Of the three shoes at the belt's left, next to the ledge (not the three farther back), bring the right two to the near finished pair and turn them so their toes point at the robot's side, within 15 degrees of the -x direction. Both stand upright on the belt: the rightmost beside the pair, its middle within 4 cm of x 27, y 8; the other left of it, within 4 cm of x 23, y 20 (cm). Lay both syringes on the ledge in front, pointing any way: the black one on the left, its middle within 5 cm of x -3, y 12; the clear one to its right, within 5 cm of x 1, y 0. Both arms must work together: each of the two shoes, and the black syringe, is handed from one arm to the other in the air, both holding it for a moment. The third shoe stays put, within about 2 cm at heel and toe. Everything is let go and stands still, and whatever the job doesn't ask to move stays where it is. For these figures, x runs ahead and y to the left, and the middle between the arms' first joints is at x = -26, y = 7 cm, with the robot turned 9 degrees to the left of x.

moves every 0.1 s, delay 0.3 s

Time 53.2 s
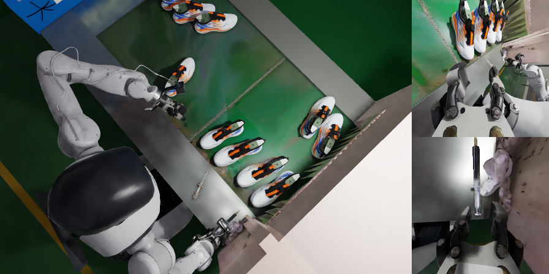C579 R521839194540589521566488426041e431761140 L480791333575552460510431429046e363718359

R501506502499500501460
R502503502499500500460
R501501501499500500473
R501500501500500500486
R499499503500500500486 L502501497
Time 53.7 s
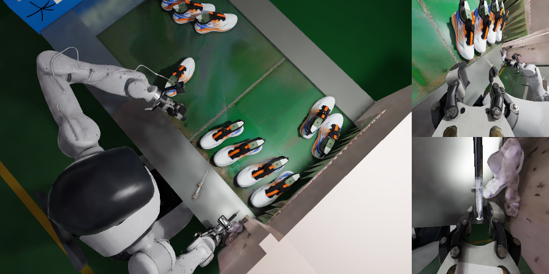C579 R521843195538591518566488426021e434764141 L480791333575552460510431429046e363719359

R498498506500500500486 L504502495
R495495513 L508504488
R493492518 L511506483
R491489526502499500490 L514507478
R490488531503500500490 L515507478
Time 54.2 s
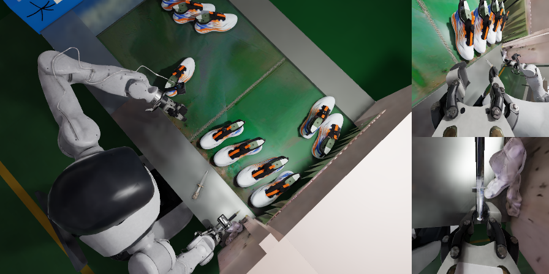C579 R520843196537591517566487426014e434765142 L481792332575552460510431429046e364720360

R490487536506501501490 L513506479
R490488538508501502490 L512506481
R494490530507501501490 L509505485
R494491530508502502490 L508504486
R493490534510502503490 L509505486
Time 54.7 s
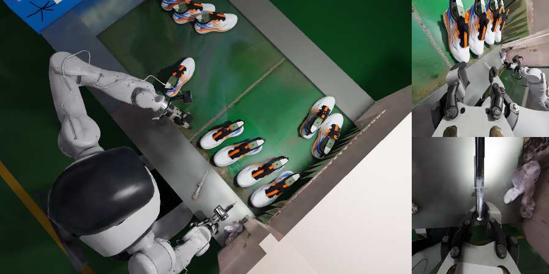C579 R515838209536591521565492425014e433768145 L488795322575552460510431429046e371725362

R493489537511502502490 L510505485
R493489537511502502490 L510505486
R492489538512502503490 L510506487
R493489537512503503490 L510506487
R493489536511503503490 L510506487
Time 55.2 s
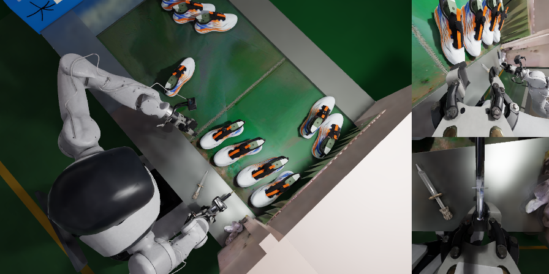C579 R511834225534588534562507422014e431772151 L493798315575552459510431429046e376731362

R493489537511502503490 L510506487
R493490537511502502490 L510506486e509515497
R493491536511503502490 L510506486e509516496
R491490537511503503490 L510505487
R491490537511502504490 L510505488
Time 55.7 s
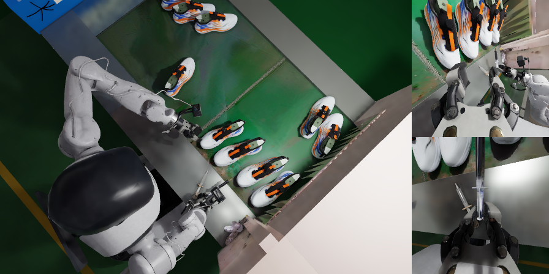C579 R508829243531581550558525423014e429777159 L498800308575552460510431429046e383736362

R492490536511502503490 L511505488
R493490536511503503490 L510506487
R492491535510502503490 L509506487
R495494522506501502490 L506504492
R496495518505501502490 L505503494
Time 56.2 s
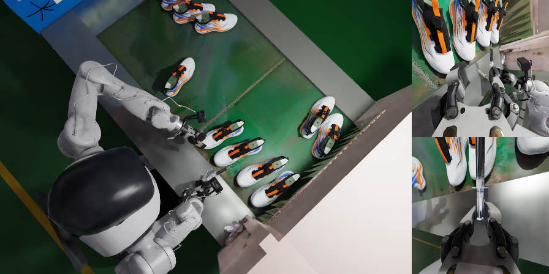C579 R504824261530571563552543426014e426779168 L503803301575552459510431429046e388742361

R496494520506501502490 L506504494
R495494521506501501490 L505504493
R496495517505501501490 L504503494
R497496514504501501490 L503503496
R498496511504501501490 L503502497
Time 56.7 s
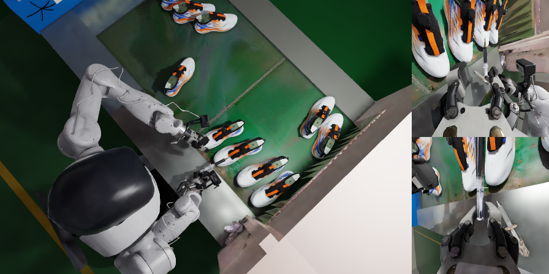C579 R501822273529565570549553431014e425781174 L507805297575552459510430429046e393746359

R498497507 L502502499
R499498506 L501501499
R499498507502500500490 L502502499
R499497508 L502502498
R498498507502500501490 L502502498
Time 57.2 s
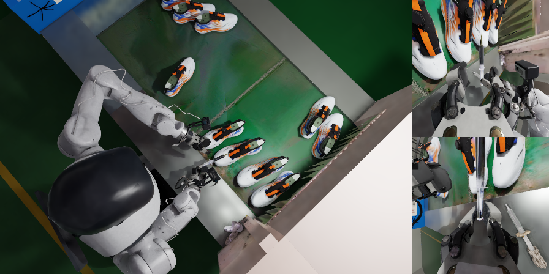C579 R500820278530561573547558433014e424781177 L508805295575552459510430429046e395747359

R498497508503500501490 L502502498
R499498505
R500499503
hold
R500498501
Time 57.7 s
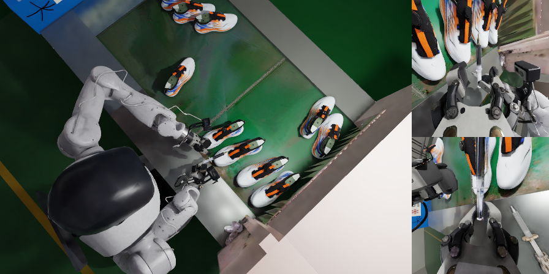C579 R500819281529559575546561435014e424781179 L509806294575552459510430429046e396748358

R500498501
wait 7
L502502499
L504504497
L509508493
L514512491499499501500
L516514490
L516514489
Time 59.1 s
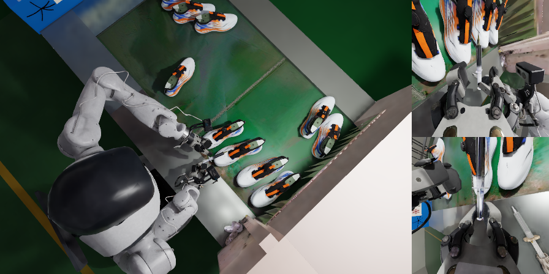C579 R500819281529558576546561435014e424781179 L510807293575552460510431429046e398750357

L513512491500500501500
L511509493
L507506496
L505503497
L502501499500501501460
